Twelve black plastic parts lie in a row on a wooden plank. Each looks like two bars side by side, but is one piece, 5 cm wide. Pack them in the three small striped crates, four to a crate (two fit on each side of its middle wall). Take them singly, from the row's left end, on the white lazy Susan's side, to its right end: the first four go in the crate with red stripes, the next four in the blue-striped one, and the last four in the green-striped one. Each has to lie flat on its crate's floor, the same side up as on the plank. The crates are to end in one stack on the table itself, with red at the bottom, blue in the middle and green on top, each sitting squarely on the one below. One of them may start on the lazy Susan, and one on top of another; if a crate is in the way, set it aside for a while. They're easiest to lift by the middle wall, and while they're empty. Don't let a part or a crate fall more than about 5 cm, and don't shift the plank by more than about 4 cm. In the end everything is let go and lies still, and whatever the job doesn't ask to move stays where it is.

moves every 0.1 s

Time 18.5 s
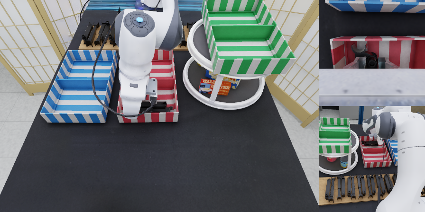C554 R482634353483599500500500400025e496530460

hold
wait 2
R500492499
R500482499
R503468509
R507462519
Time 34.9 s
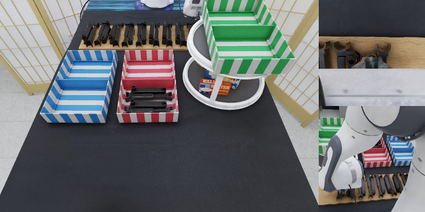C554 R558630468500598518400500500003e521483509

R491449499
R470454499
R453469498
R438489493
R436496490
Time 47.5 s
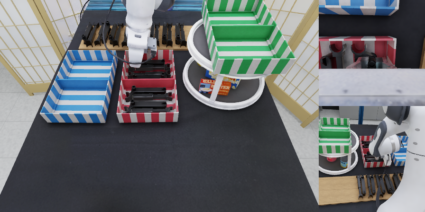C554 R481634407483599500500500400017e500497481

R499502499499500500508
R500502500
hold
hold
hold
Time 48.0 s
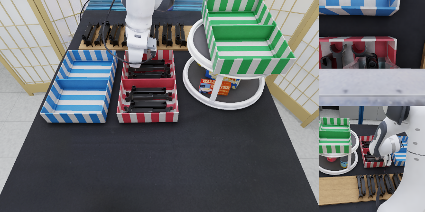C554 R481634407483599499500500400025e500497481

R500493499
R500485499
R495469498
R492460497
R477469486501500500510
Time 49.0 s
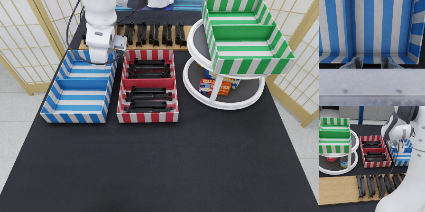C554 R453622389488599500499499400034e489501479

R452510467500501486500
R455505468500501489500
R474500477501500494500
R484500484
R496501494
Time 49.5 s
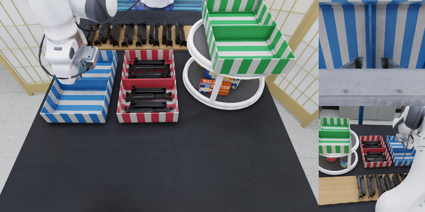C554 R436624378500600500498500400034e476514473

R500500498
hold
hold
R501508500
R501517500
R500527499
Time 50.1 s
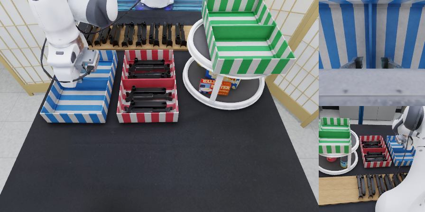C554 R436629378500600500498500400034e475516471

R500529498
R500521499
R500513499
R500504499499500500465
R500502499499500500465
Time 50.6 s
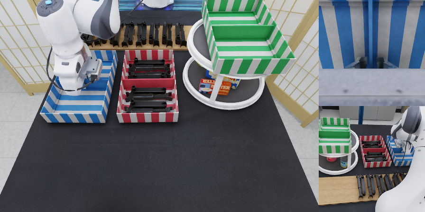C554 R436637377500600500498500400012e474521469

R500501499500500500480
hold
hold
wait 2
R500494500
R500488500
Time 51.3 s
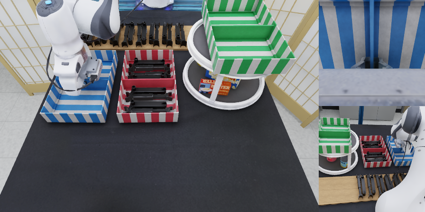C554 R436636377500600500498500400005e475520470

R503470500
R506456502
R521452505
R534457507
R550472505
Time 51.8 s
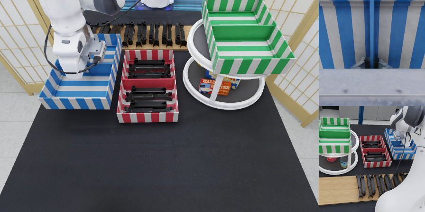C554 R444619378500600500498500400005e479509475

R556480503
R558498501
R556509498499498501496
R556513497
R557509497500498500496
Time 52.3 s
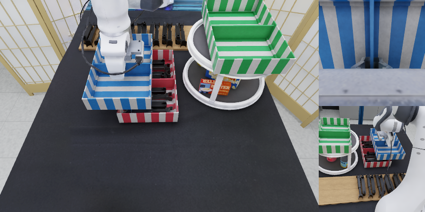C554 R478619377500600500501500400005e491504476

R551500499
R544497501
R527495503
R517495503
R505496501
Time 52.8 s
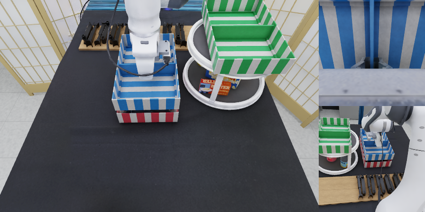C554 R495619377500600501501501400005e497503476

R500497501
R500497500
R500497500
R500497500
R500497500
R500498501
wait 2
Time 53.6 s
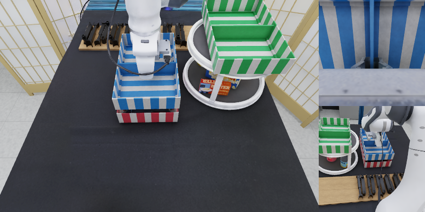C554 R495618377500600500501500400005e497503476

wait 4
R499504499
R500507499
R500511499
R500511498
R500509498
R500507498
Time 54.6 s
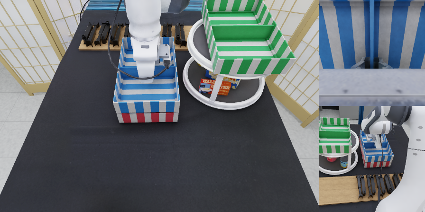C554 R495623377500600500501500400005e497505474

R500504499500500500522
R500502499500500500522
R500501500500500500515
R500502501
hold
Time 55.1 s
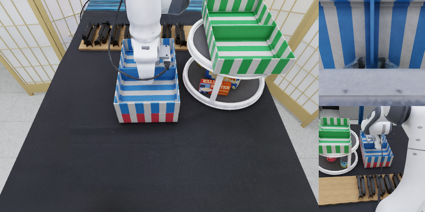C554 R495623377500600500501500400025e497504474

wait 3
R500492499
R500484499
R501468504
R502459509
R508470529500506500492
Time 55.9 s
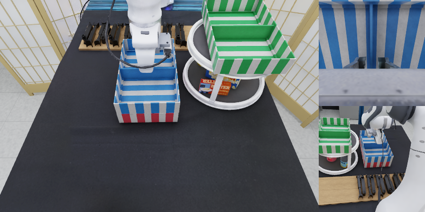C554 R496610379500600500500500400023e498498480

R513487547500512501492
R518503562500523502500
R518503564500534504500
R518503566501538504500
R518504566502538504500
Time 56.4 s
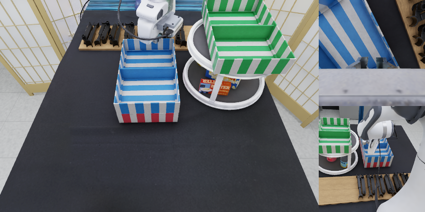C554 R504610406496600503453500412018e503486496

R517504566502538504500
R516503565503539504500
R519508564503539503500
R522513562504539502500
R524518559503536501500
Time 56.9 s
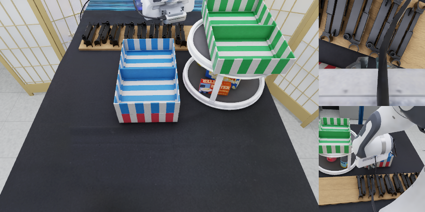C554 R515615443496599514404500473018e506479513

R526520559503534501500
R525520556502522500500
R524519551501510499500
R516514534500504499500
R510510521
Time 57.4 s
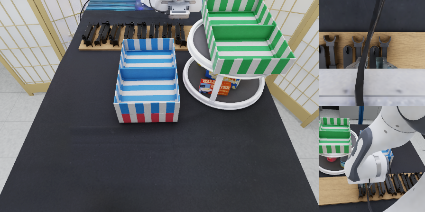C554 R526625467500598518400500501018e509478517

R503504507
R501502503
hold
hold
R500504503
R501509505
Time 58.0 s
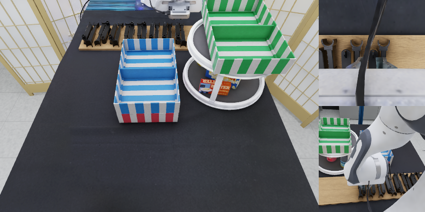C554 R526626468500598518400500501018e510478516

R501515504
R501518501
R500515499
R501511499
R501505499500500500482
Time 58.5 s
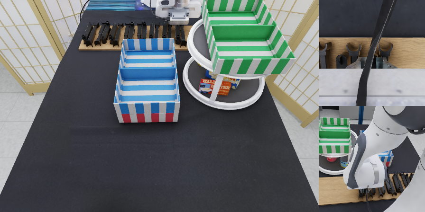C554 R527633469500598518400500501011e512481507

R500502500500500500482
R500500500500500500495
hold
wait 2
R500491500
R500481500
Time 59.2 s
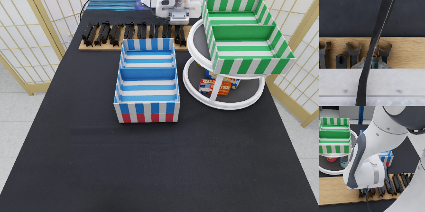C554 R527631469500598517400500501003e512480510

R497458497
R494443495
R483440481
R474448469
R464469452501496501497
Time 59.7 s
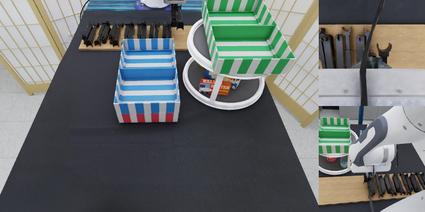C554 R519605458500599516400500500003e504475534

R461481446501492500497
R460492443501481500497
R460493441501470500497
R463495440501465501497
R465498440501463501497
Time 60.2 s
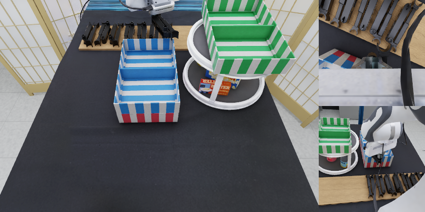C554 R499601428492599515412500453003e503478515

R469502437501463501497
R473504434501463501497
R480504432501463500497
R484504431500462500497
R488502430500463500497
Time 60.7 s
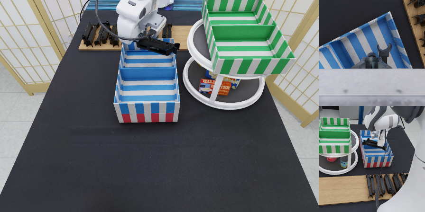C554 R487602394484599505465499406003e501489491

R490502430500464500497
R492502429501473500497
R492501429501482500497
R495500431501491501497
R496500435
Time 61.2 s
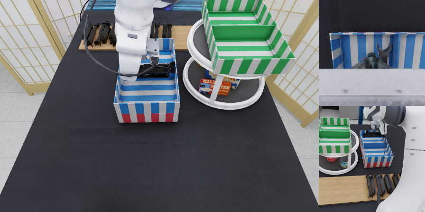C554 R483603361483598499501499400003e499507472

R497500454
R498499470
R499498489
R500498496
hold
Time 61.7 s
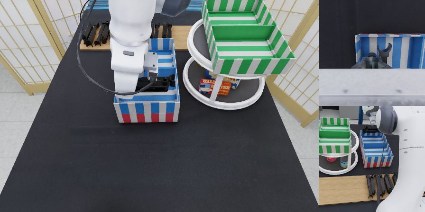C554 R482604347482598499501499400003e498522463

hold
R500510501
R500520501
R499536499
R499543498
R499533499
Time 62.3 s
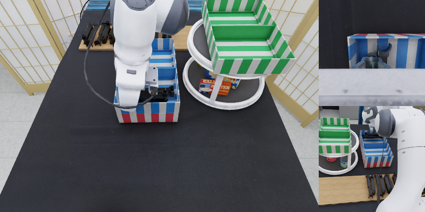C554 R482619348483599500501500400003e498527461

R499518499
R499502499500500500514
R499500499500500500512
R499501500500500500508
hold
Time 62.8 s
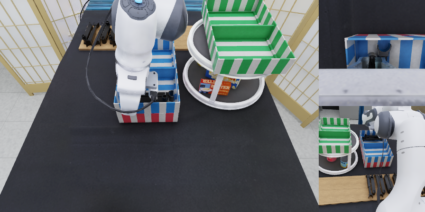C554 R482621348483599499501500400014e498528460

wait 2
R500492500
R500484499
R502466507
R503456516
R507463539
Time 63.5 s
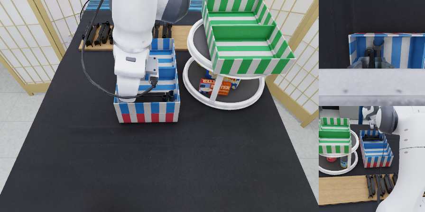C554 R483609349483598499501499400014e498521464

R509478555
R511497567
R510502567
R511504566500502501500
R511504566500503501500
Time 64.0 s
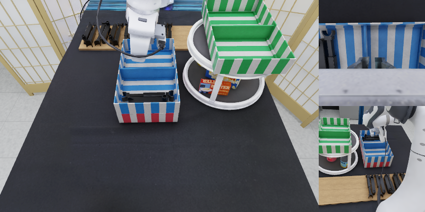C554 R489605384483599501500501400014e500494485

R511504566499514500500
R509505567499526500500
R510505565500534500500
R512506564500539500500
R513508565500541500500
